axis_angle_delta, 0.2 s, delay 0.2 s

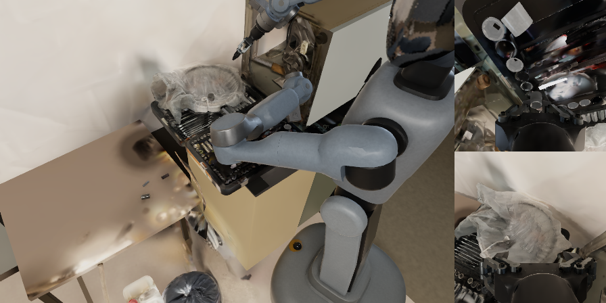R 656 -213 224, 54 9 -84, 14 -99 -1, 103. L 446 -195 34, 44 -38 -82, 66 76 0, 22. Camera -38 734 941, 42 -52 -75, -78 -62 -1

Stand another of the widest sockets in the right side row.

left position: 0.2 -0.3 -0.1; rotation: -0.36 -0.16 0.92 0.4; gripper: 0.0
